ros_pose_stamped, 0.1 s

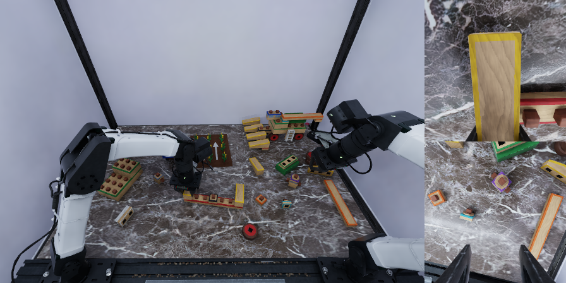R 241 -328 200, 39 11 -91, 27 -96 0, 43. L 250 102 43, -1 1 -100, -15 -99 -1, 31. Camera -179 3 660, 76 1 -65, 0 -100 -1
right_pose: {position: {x: 0.2407, y: -0.3281, z: 0.2000}, orientation: {x: -0.969, y: -0.131, z: -0.207, w: 0.026}}
right_gripper: {position: 0.0431}
left_pose: {position: {x: 0.2498, y: 0.1020, z: 0.0435}, orientation: {x: -0.997, y: 0.077, z: 0.005, w: 0.005}}
left_gripper: {position: 0.0309}

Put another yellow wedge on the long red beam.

right_pose: {position: {x: 0.2408, y: -0.3281, z: 0.2001}, orientation: {x: -0.969, y: -0.132, z: -0.207, w: 0.026}}
right_gripper: {position: 0.0433}
left_pose: {position: {x: 0.2499, y: 0.1019, z: 0.0436}, orientation: {x: -0.997, y: 0.077, z: 0.005, w: 0.005}}
left_gripper: {position: 0.0000}
